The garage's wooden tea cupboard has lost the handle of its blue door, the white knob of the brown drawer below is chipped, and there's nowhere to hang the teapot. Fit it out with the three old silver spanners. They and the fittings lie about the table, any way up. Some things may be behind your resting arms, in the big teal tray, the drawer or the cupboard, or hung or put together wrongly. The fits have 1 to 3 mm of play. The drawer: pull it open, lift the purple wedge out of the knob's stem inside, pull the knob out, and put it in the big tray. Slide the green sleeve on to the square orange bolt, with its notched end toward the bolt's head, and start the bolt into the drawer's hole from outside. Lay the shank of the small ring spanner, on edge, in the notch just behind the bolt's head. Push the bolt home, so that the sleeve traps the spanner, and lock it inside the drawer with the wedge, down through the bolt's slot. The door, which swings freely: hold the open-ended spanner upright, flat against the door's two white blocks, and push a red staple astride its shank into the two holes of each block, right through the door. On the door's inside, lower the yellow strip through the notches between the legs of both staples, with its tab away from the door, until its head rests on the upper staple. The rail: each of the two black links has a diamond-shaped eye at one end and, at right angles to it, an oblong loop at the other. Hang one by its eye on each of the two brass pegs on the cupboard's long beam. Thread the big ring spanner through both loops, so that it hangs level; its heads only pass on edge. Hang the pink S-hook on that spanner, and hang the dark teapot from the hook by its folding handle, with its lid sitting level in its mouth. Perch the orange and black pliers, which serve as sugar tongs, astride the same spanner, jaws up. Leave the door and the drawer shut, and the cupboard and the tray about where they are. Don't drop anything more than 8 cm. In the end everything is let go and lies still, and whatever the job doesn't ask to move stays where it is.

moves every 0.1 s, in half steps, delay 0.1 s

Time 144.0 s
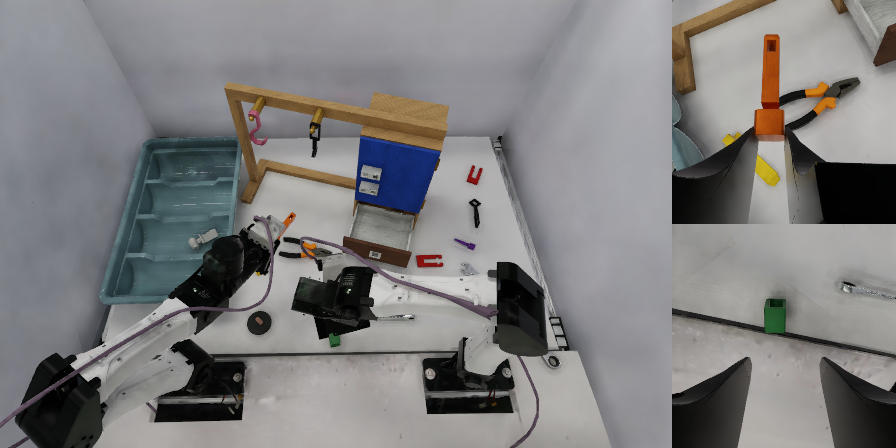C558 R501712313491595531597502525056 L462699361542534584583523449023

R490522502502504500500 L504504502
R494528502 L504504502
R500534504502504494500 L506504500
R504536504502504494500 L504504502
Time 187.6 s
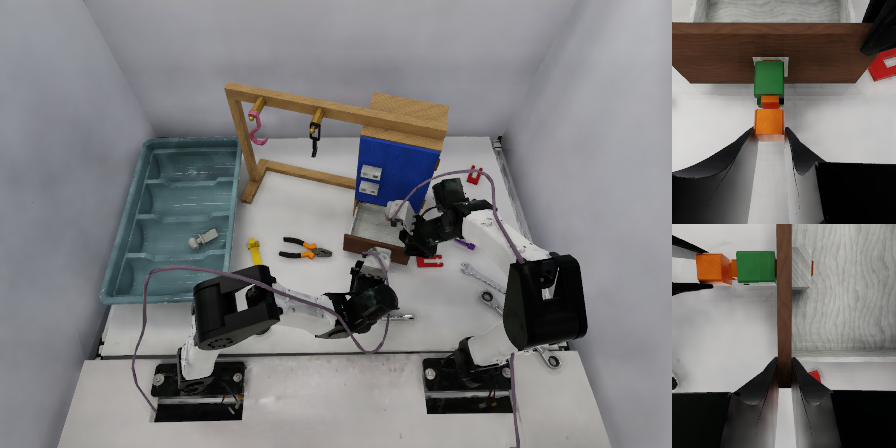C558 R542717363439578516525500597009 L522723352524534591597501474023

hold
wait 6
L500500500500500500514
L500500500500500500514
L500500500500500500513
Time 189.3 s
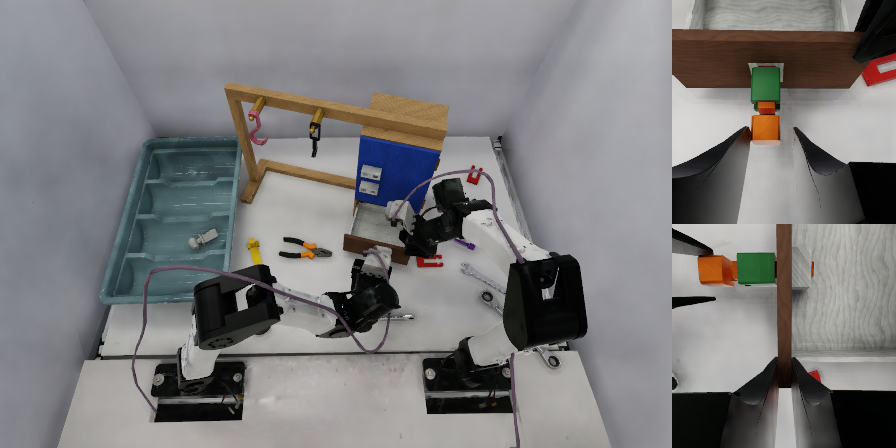C558 R542717363439578516525500597009 L523722353525534591597499474036

L480466455500502504500
L480458453500510502500
L474464455500516502500
L464484458498528508500
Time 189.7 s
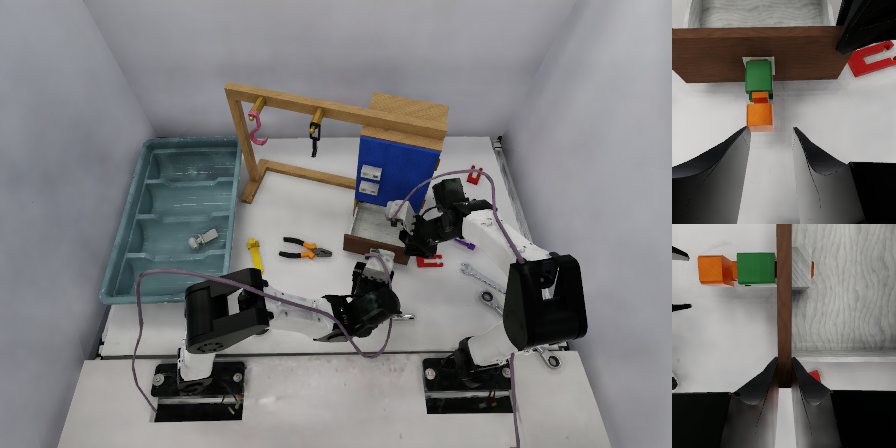C558 R542717363439578516525500597009 L523718348528534590596499470036

L466498454495542512500
L476500453494552510500
L486496455494558506500
L490494458496558504500
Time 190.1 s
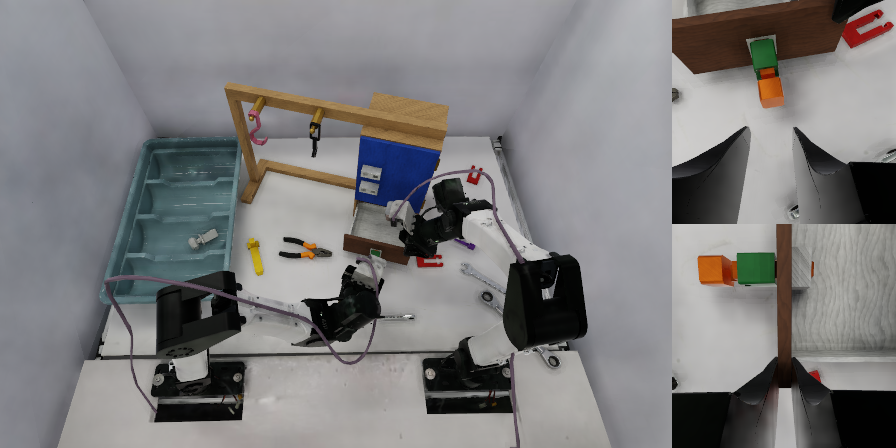C558 R542717363439578516525500597009 L518717343541537583589502455036

L490496464496556504500
L492498462496554506500
L492498460496554504500
L492500456494554504500
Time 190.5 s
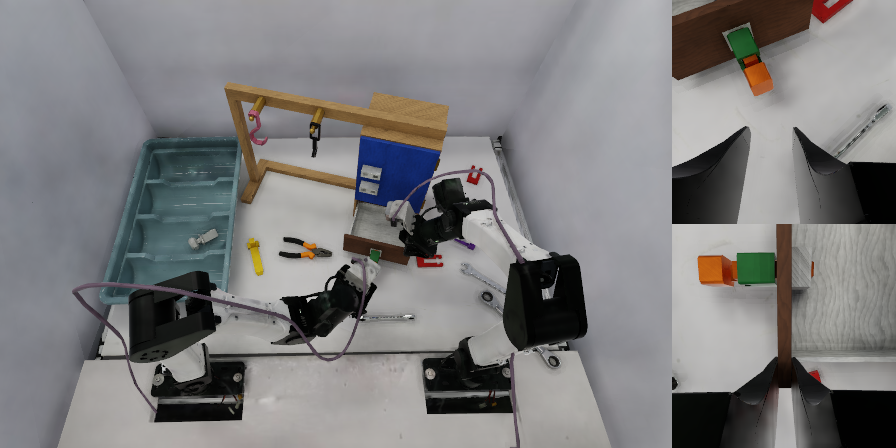C558 R542717363439578516525500597009 L517716339558541570576503435036

L488502457494554506500
L488504455494554506500
L486506453494556506500
L480514449494556508500
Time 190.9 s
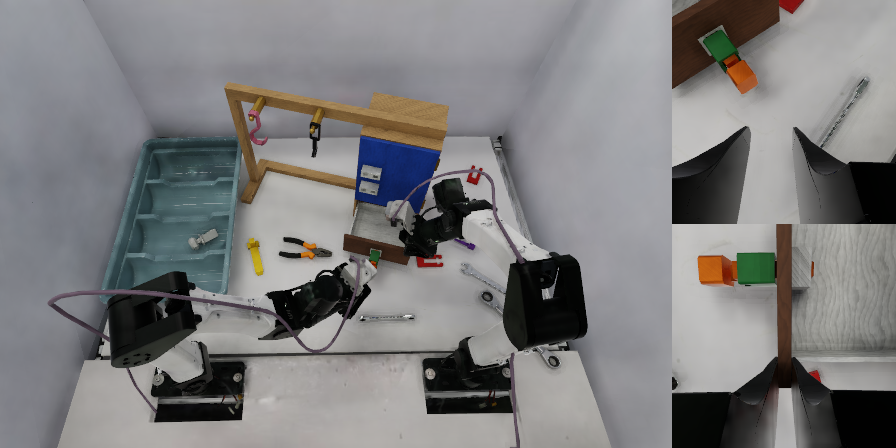C558 R542717363439578516525500597009 L516715337572542556561502420036

L478518447492556510500
L477520445493558512500
L477518443493558512500
L475522439493560512500
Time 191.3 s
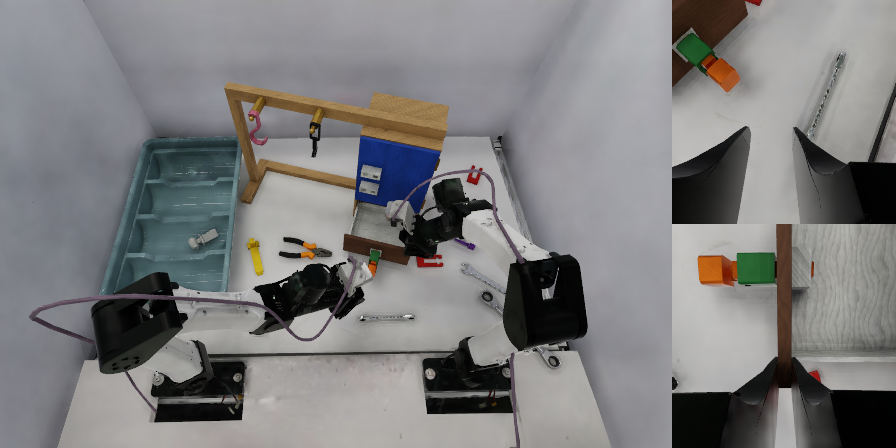C558 R542717363439578516525500597009 L514714334581544538542502409036

L477522437490562510500
L481526441490556508500
L487528445492548508500
L496528454494536504500
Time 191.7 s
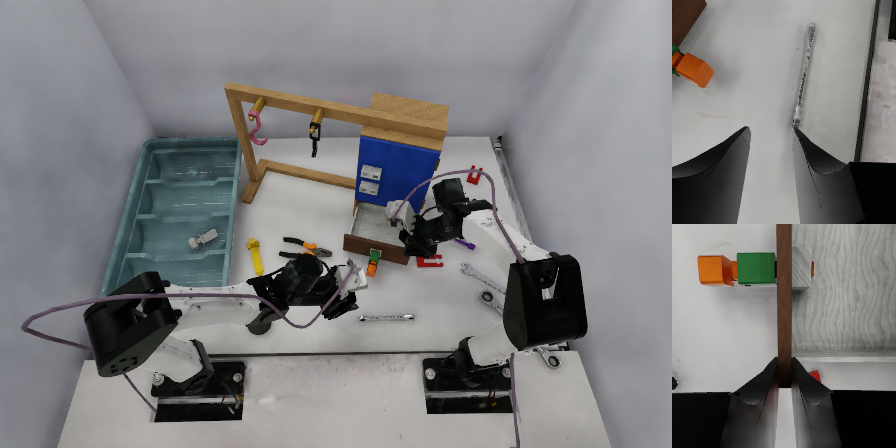C558 R542717363439578516525500597009 L512716330586548518520501402036

L502530462494524504500
L503532472494516504500
L505526478494510502500
L509520482496510498500
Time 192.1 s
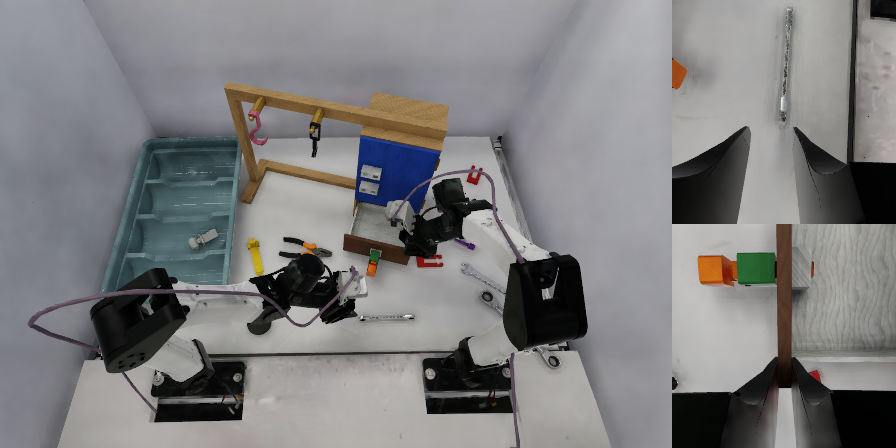C558 R542717363439578516525500597009 L512720327586551509511500401036

L509514482498508498500
L507508482498508498500
L503502480498508498500
L501502482498508498500
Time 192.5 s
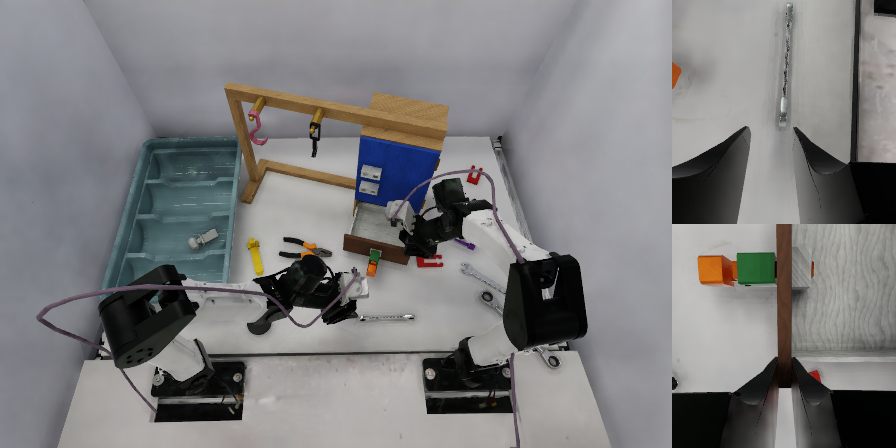C558 R542717363439578516525500597009 L513722327585551509510500401036

L501502482498508498500
L501502482498508498500
L501502482496508498500
L501502480496508498500
L501502480496508498500
L501502480496508498500
L501502480496508498500
L501504480496508498500
L501504480498506498500
L501502480498506498500
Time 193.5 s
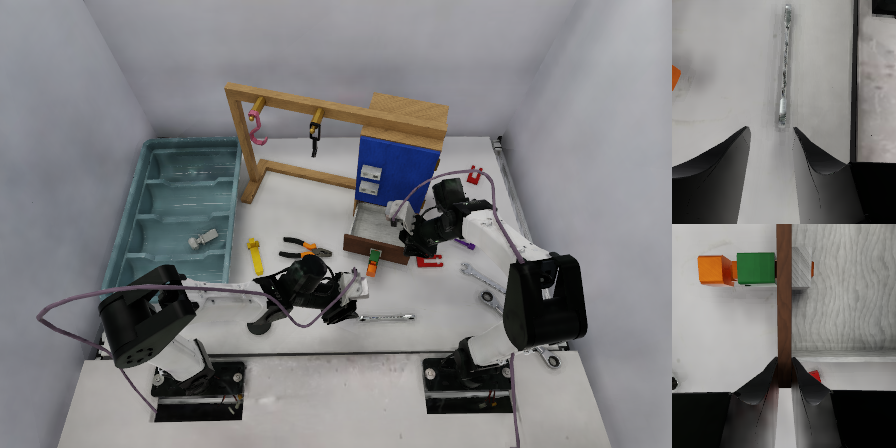C558 R542717363439578516525500597009 L513721327586551508510500400036

L501504480496506498500
L499506482496506500500
L497506482496506500500
L499506480496506500500
L497506480496506500500
L499506480496506500500
L497506482496506500500
L497506482496506500500
L497506482496506500500
L499506480496506500500
L499506480496506500500
L497506482496506500500
L505516484496508500493
L509524484496508500493
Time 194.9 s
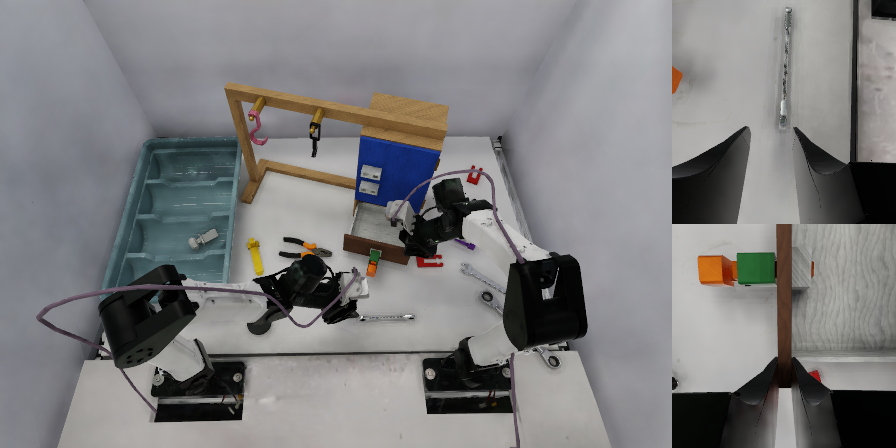C558 R542717363439578516525500597009 L513721327586550508509500400035

L515530485496510500494
L515524485498508498500
L517514485500508496500
L519508485500508494500
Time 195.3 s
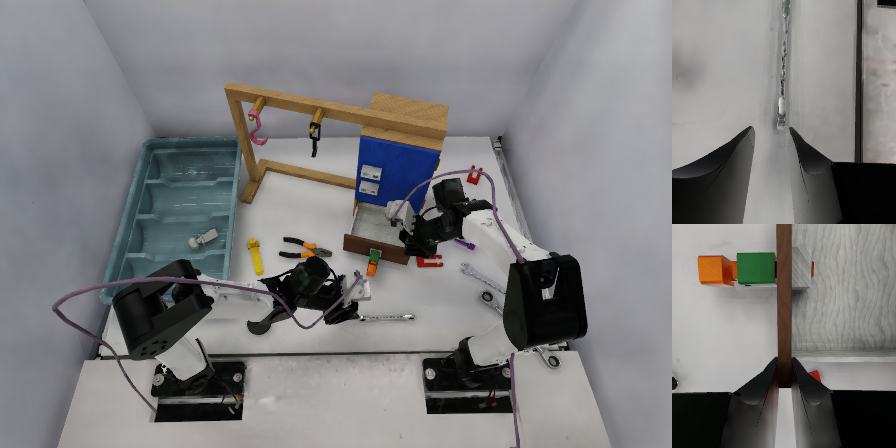C558 R542717363439578516525500597009 L514726327585552506508498400029

L517510487500508496500
L515512487500506496500
L515508487500506496500
L513500487500506496500
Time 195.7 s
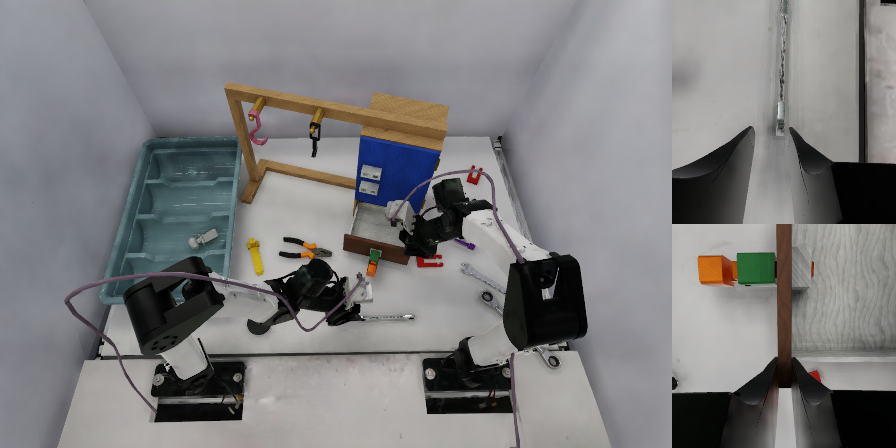C558 R542717363439578516525500597009 L516729327585552506507498400029

L509496488500506496500
L508494490
L508494490
L507496488
L507496488
L505496488
L505496488
